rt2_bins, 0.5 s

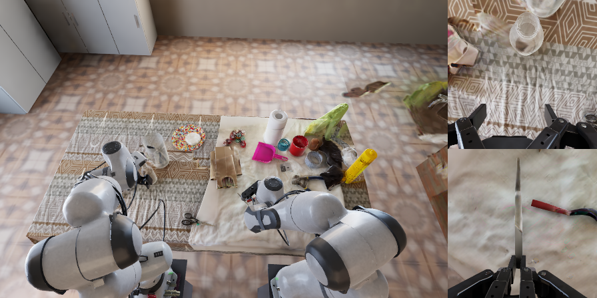R 287 -155 55, -1 3 -100, 68 -73 -3, 11. L 357 423 147, 0 0 -100, 13 -99 0, 88. Camera -101 3 1229, 54 2 -84, 5 -100 1

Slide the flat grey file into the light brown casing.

0 124 170 131 126 127 80 254 128 128 128 128 128 128 1
